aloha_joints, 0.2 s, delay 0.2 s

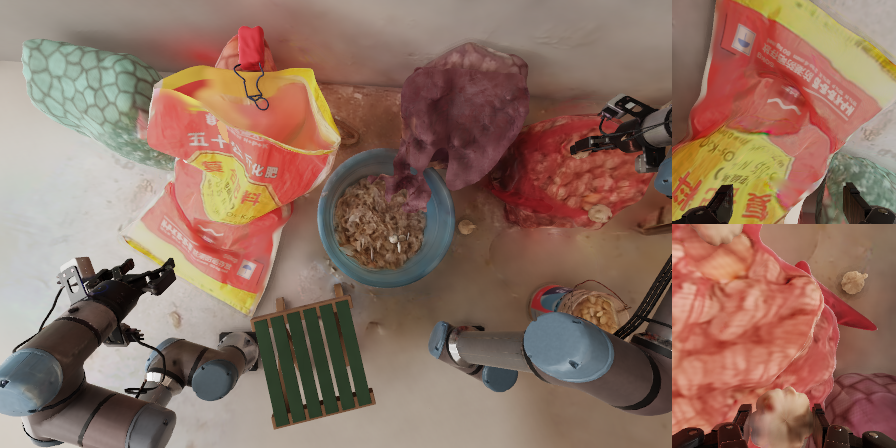R joints 62 -69 65 -89 -87 -31, 647 -617 355, 8 1 -100, -6 100 1, 51. L joints 72 -127 111 -102 -82 -15, 374 486 438, 48 -1 -88, 2 100 0, 87. Camera 420 72 1095, 5 -2 -100, -2 -100 1
[1.248, -2.209, 1.944, -1.784, -1.429, -0.253, 0.99, 1.078, -1.211, 1.127, -1.546, -1.527, -0.540, 0.58]

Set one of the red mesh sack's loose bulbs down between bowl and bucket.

[1.248, -2.209, 1.944, -1.784, -1.429, -0.253, 1.00, 1.100, -1.553, 1.514, -1.596, -1.522, -0.561, 0.12]
